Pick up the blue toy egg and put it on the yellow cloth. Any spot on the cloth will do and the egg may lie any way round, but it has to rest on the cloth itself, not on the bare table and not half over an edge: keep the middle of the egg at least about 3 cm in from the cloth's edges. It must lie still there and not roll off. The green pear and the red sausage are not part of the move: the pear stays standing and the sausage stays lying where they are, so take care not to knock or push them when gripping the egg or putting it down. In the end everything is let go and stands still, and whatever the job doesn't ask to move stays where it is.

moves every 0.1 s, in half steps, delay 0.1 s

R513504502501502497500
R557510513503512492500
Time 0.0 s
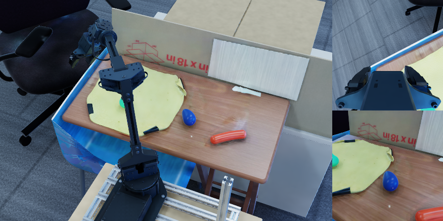C546 R432722512449586507431464437056

R607522519503520485500
R659538516501530475500
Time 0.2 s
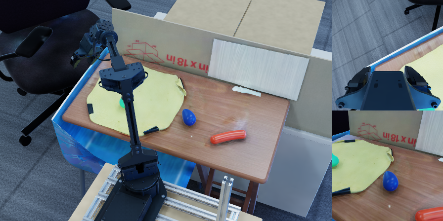C546 R438725513454588507428467439056

R696546504500536469500
R713546480499536467500
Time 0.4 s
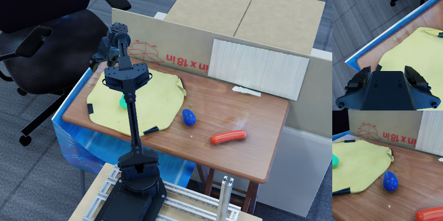C546 R456731515465593510419475448056

R716546451494538467500
R707544426488536468500
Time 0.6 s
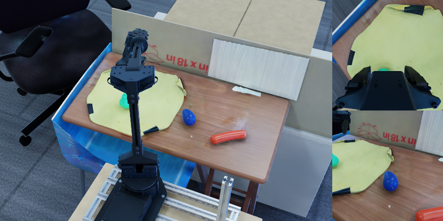C546 R477736511478597511411484458056

R686538406485532472500
R656534397485528476500
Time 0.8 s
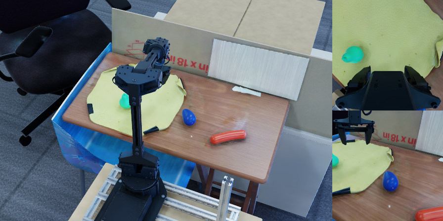C546 R495741502489599506406491467056

R622526401488524481500
R587516416491518487500
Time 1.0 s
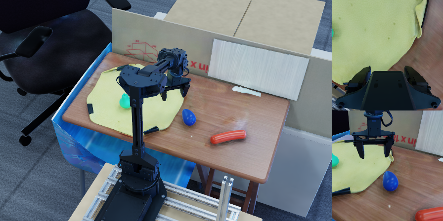C546 R508745493495600501403496474056

R553508446495512491500
R526500475500508496500
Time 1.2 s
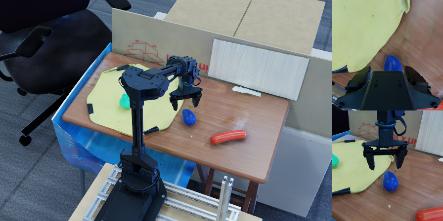C546 R513746487498600498402498478056

R511496490
R508494494
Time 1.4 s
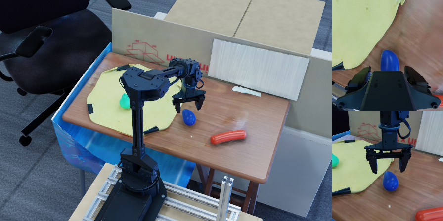C546 R513746487498600498402498479056

R506494495
R507494496
R506496495
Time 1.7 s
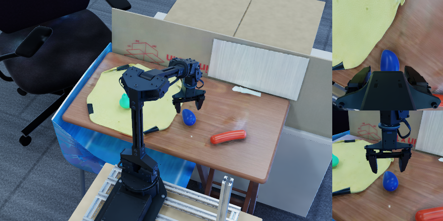C546 R514746487498600498402498479056

R505498497
R504498498
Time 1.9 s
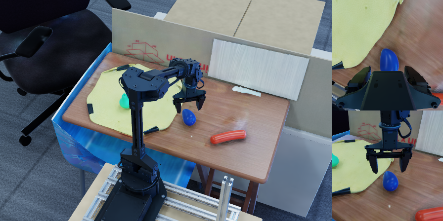C546 R514746486499600499402498479056

hold
hold
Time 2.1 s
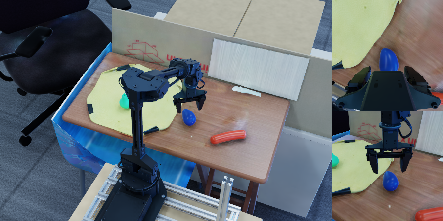C546 R514745486499600499402499480056

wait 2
R500518500500498500500
R499534498500496500500
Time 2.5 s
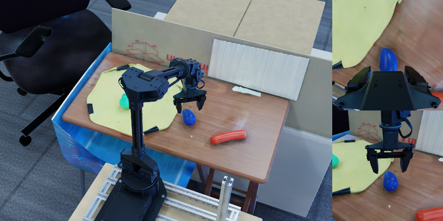C546 R514746486500600500402500479056

R500530496
R498526496
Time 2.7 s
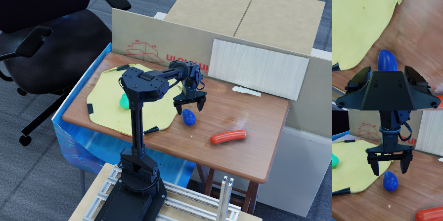C546 R514748486500600501402501478056

R497528499
R497528499
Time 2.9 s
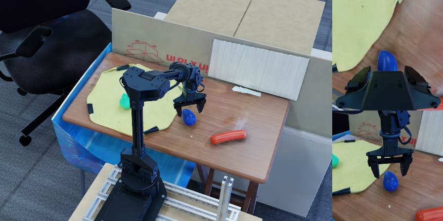C546 R515750486501600501402501478056

R497526499
R497522499498498501500
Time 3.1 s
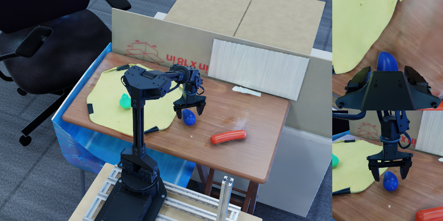C546 R515752486501600501402501478056

R496520500
R496514500
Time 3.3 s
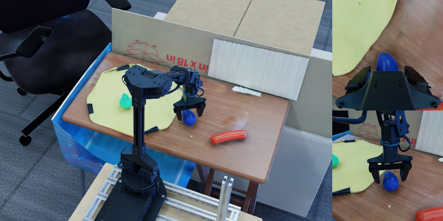C546 R515754486501600502402501478056

R496514500
R497518499
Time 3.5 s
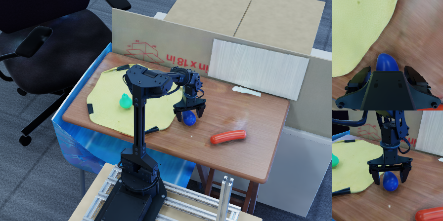C546 R515755486501600502402501478056

R496516497
R496510497
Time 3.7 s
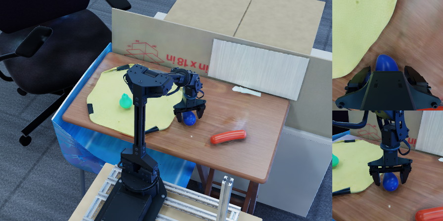C546 R515756486501600501402501478056

R497504499
R498504501498498501470
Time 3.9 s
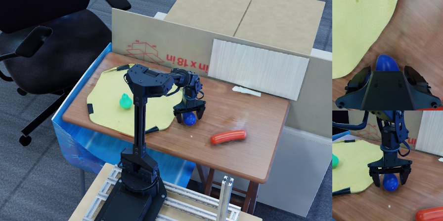C546 R515756486500600501402501478056

R496504502498498501470
R498504501498498501482
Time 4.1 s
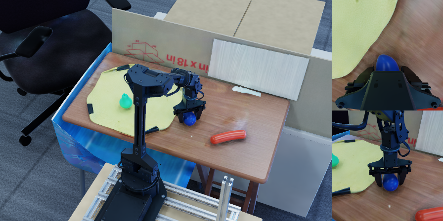C546 R515756486500600501402501478038

R500502500498500501489
R499502498498500501489
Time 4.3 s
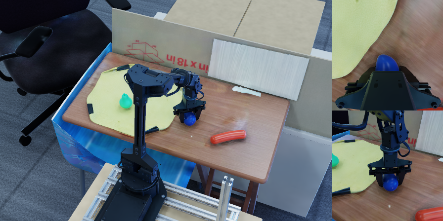C546 R515756486500600501402500478038

R500502500498500501489
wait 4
R495482503
R489462506
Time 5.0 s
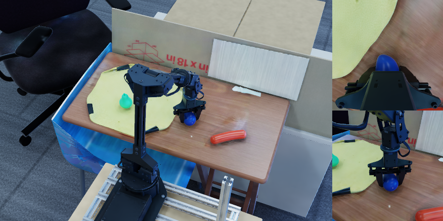C546 R514756485500600499402499478038

R470448525
R451440544
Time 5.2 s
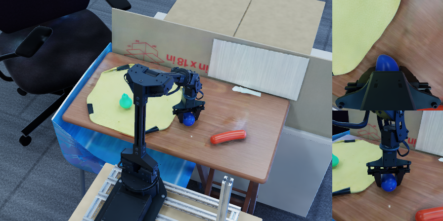C546 R512754486498600496402497479038

R440450554507496496490
R439466552508498498490
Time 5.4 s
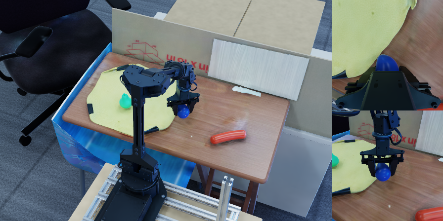C546 R507749491499600497402499478038

R437474548
R459482530
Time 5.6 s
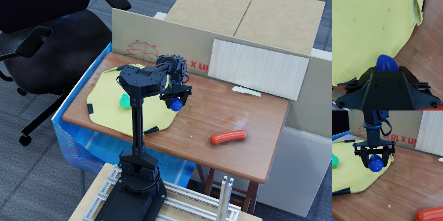C546 R502747495501600498402500478038

R458492531
R453500536
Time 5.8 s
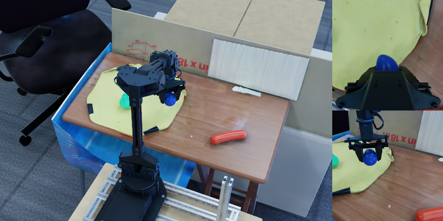C546 R499746498501600499402501478038

R450502537
R460510527
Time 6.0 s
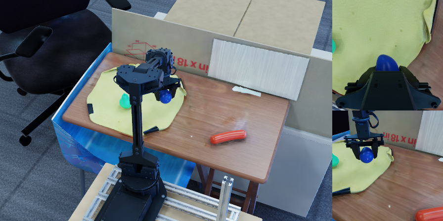C546 R494747502501600499403501477038

R472516519
R480516513
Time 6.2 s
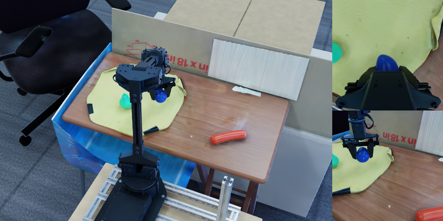C546 R491750503501600498403501477038

R488504511
R492504506
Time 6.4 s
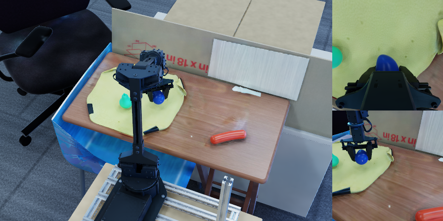C546 R490751503501600497403500476038

R494506505
R496508505
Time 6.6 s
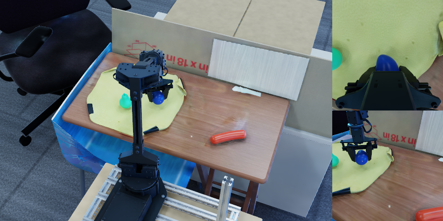C546 R491752504501600499403501476038

R496508505
R496504502
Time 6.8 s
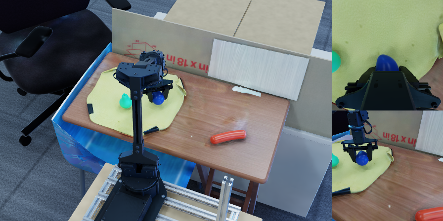C546 R491753505501600499403501476038

R496506500
R494506501
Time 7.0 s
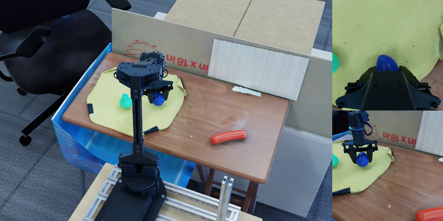C546 R491754505501600499403501476038

R494502501
R495496503
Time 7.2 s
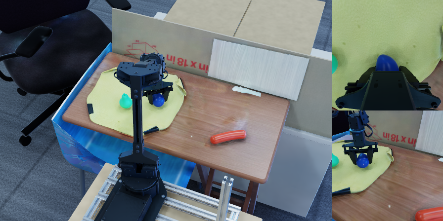C546 R491755504501600499403501476038

R495494503
R495496503
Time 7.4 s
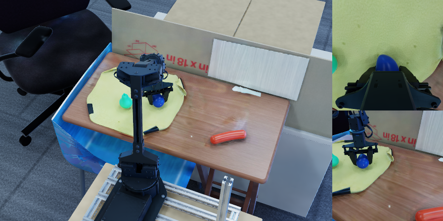C546 R491755504501600499403501476038

R495496503
R495494503
R496494500
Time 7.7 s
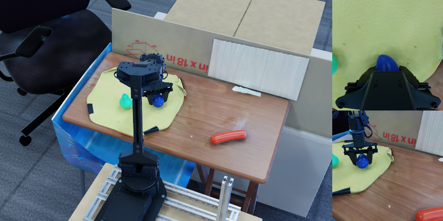C546 R490755505501600499403501477038

R498496501
hold
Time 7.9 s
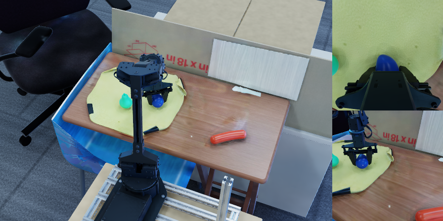C546 R490756504501600499403500477038

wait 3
R500500500500500500514
R501498502500500500509
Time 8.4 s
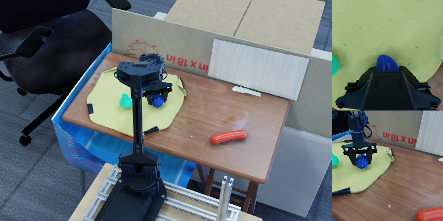C546 R490756504501600499403500477040

R501500502500500500505
hold
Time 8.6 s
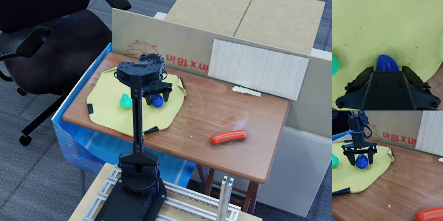C546 R490756504501600499403500477047

hold
hold
R500476500500500500510
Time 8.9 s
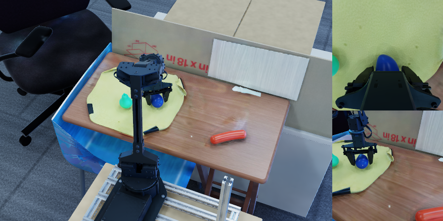C546 R490756504501600499403500477047

R501452497500500500510
R501420502502500499506
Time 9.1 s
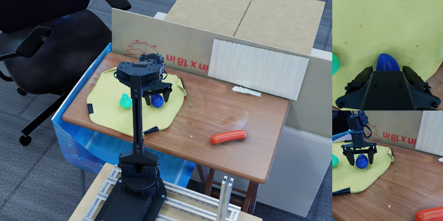C546 R490753504500600497403500477055

R503398505
R503434505
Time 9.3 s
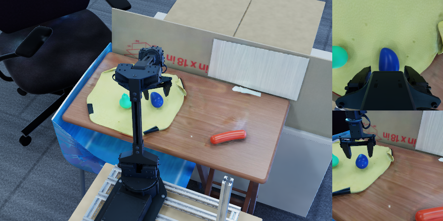C546 R489743504500600497403499477055

R504474503
R504498498
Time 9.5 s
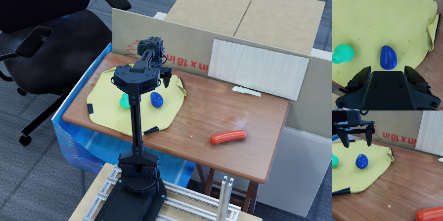C546 R489740505500600500403500477055

hold
hold
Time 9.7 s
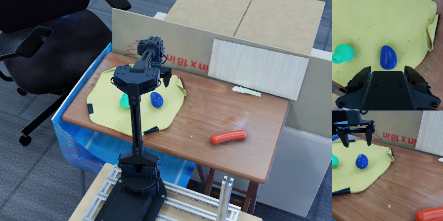C546 R489740505500600500403500477055

hold
hold
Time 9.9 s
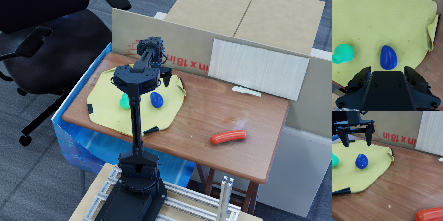C546 R489740505500600500403500477055

hold
hold
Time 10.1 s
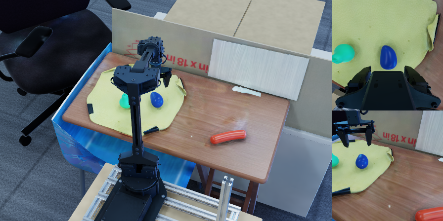C546 R489740505500600500403500477055

hold
hold
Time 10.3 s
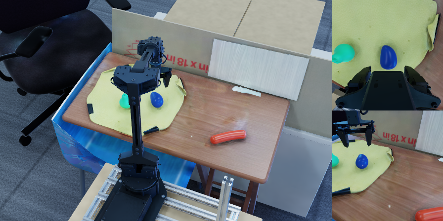C546 R489740505500600500403500477055

hold
hold
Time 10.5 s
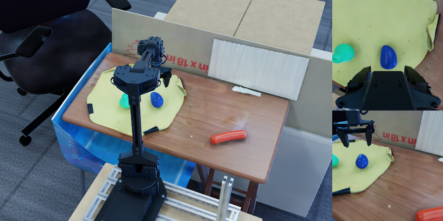C546 R489740505500600500403500477055

hold
hold
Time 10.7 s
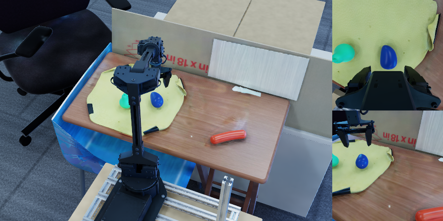C546 R489740505500600500403500477055

done
